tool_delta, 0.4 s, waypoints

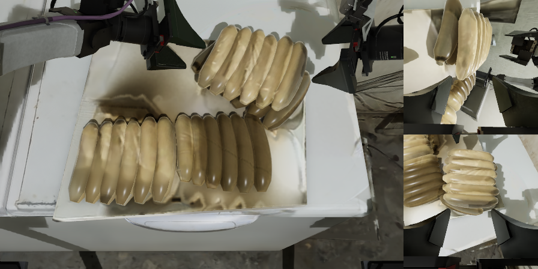R 241 599 404, -83 49 27, 30 -2 95, 87. L -16 638 441, 89 43 16, 45 -89 -6, 86. Camera 773, 1 93 38, 100 -2 0

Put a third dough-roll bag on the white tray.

R489506505499499502501 L501515498490495499501
